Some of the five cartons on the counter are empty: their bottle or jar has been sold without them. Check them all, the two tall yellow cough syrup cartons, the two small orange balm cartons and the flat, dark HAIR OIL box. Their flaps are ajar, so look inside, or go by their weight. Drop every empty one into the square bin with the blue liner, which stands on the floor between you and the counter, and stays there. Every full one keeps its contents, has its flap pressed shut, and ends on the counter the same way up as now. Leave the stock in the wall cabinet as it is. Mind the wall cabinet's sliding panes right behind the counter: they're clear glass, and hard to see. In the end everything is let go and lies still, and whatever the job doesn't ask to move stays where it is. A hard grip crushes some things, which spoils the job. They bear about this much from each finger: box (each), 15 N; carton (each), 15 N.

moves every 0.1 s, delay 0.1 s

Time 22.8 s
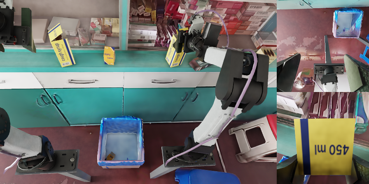C558 R567642411466540585593502537064 L422598343499588548600499503087

R500492500
R500497500
hold
R500502500
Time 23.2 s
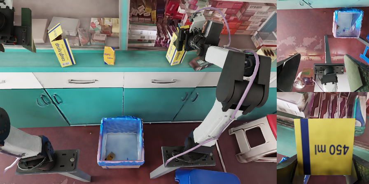C558 R567639411466538586593501537064 L422598343499588548600499503087

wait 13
R494501485498500499500
R487500471
R477499446496499498500
R471497430495499498500
R467502424494499497500
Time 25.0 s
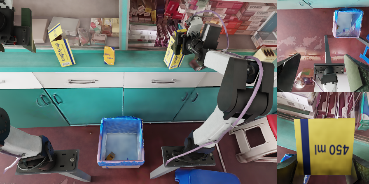C558 R563638405465540585593500538064 L422598343499588548600499503087

R466510424493500497500
R463529431490501496500
R462545436488502496500
R462559446488503496500
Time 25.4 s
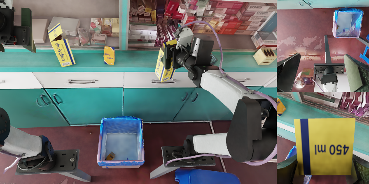C558 R546637379461542582590498543064 L422598343499588548600499503087

R464566454489505495500
R465564463493506496500
R464557471497507497500
R464556474498507497500
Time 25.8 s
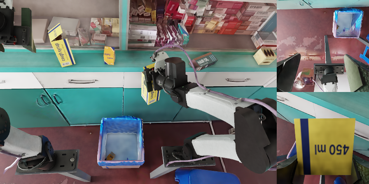C558 R529657360460556573588500548064 L422598343499588548600499503087

R463554476499508498500
R462552477500508499500
R461552476500508500500
R463554477500508500500
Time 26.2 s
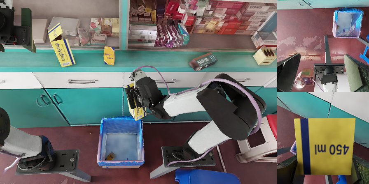C558 R513677348463563568587498550064 L422598343499588548600499503087

R463554480500508501500
R467557490501508502500
R474563495500507503500
R488568501500506502500
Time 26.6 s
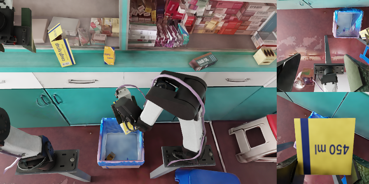C558 R502696339465568565586496550064 L422598343499588548600499503087

R498570503499505501500
R501556505500504501500
R501541505501503502500
R501522505501502502514
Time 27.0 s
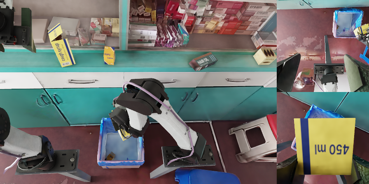C558 R498721338469571563588497547064 L422598343499588548600499503087

R504512504
R507508501500502500520
R511510499500501498511
R514511497499501497507
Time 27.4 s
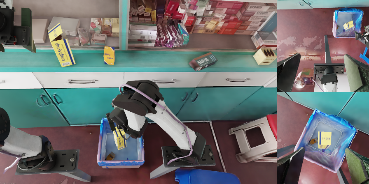C558 R495722340465568565588500547084 L422598343499588548600499503087

R515512497499501496500
R516513496498501495500
R515511496498501495500
R511507498499501497500
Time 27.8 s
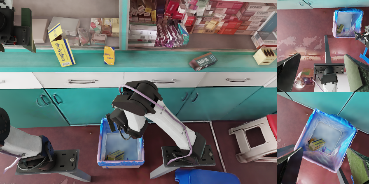C558 R496724339466569564588500547087 L422598343499588548600499503087

R509504499
R508503499
R506501500
R502500501
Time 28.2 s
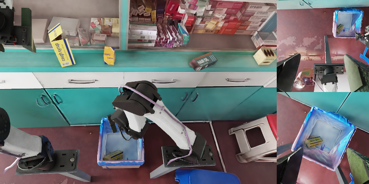C558 R498725339467570564588499547087 L422598343499588548600499503087

hold
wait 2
R510490507501504499500
R520480514502508499500
R535463525503515499500
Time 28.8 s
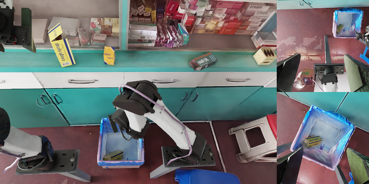C558 R501725339470571564589497545087 L422598343499588548600499503087

R538445535505519501500
R539436541507522502500
R543437540506523502500
R550443535504523499500
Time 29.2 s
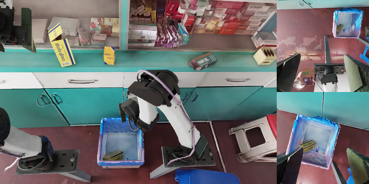C558 R515710350483567572597496526087 L422598343499588548600499503087

R555447531502523497500
R556448529501522497500
R556449526500522497500
R557450524499522496500
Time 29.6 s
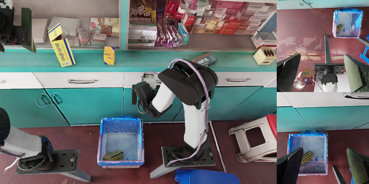C558 R531692363502562579600497500087 L422598343499588548600499503087

R555449525499522496500
R553446529500522497500
R552443530501522498500
R553443528501522498500
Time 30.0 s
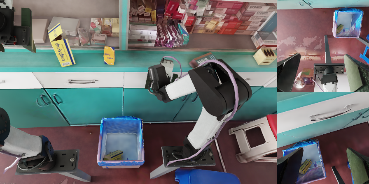C558 R550676374523559577597496475087 L422598343499588548600499503087

R553443527501522498500
R553443527501523498500
R554442527501523498500
R557451529502524499500
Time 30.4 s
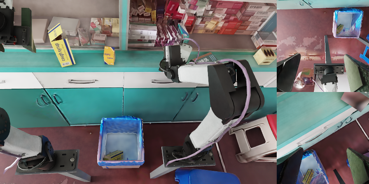C558 R568660386542556571587496452087 L422598343499588548600499503087

R560465529501525499500
R562493529500525499500
R562514529498525499500
R558524528499523499500
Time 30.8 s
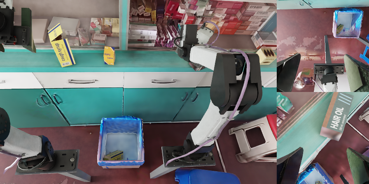C558 R589650398560553560571498430087 L422598343499588548600499503087

R554524531502522499500
R542515526504518499500
R532507523505514499500
R517497514505509499500
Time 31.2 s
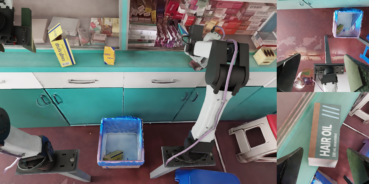C558 R606662407572553545555496416087 L422598343499588548600499503087

R508491509504505500500
R502490504503503500500
R501490504
R501491503
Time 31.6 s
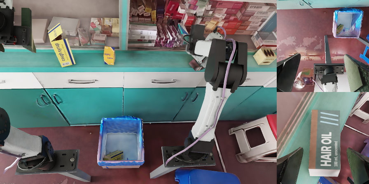C558 R609663409574552542551498414087 L422598343499588548600499503087

R501491503
R501492502
R500496500
hold
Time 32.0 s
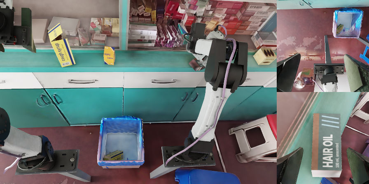C558 R610661410575551543549500413087 L422598343499588548600499503087

hold
hold
hold
R499498501
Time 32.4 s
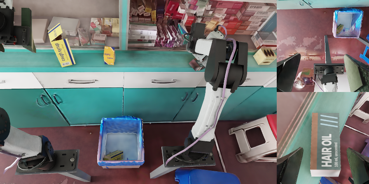C558 R610661409575551542549499413087 L422598343499588548600499503087

R499498501
hold
R499499501
R499499501
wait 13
R503499501
R506500502
R507500502
R510501502
R512503502
R511504503
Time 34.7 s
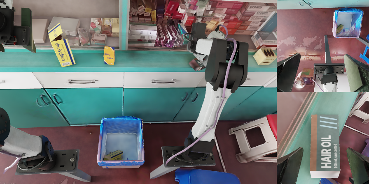C558 R611660409575551541548499412087 L422598343499588548600499503087

R508507504
R506510505
R505512505
R505515504
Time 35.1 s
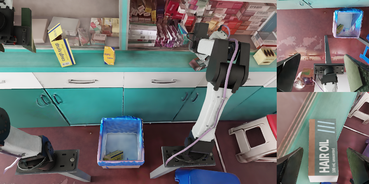C558 R613660409576550541547500412087 L422598343499588548600499503087

R504518504498498501500
R503519503498498501500
R502520503498498501500
R502519504498498501500
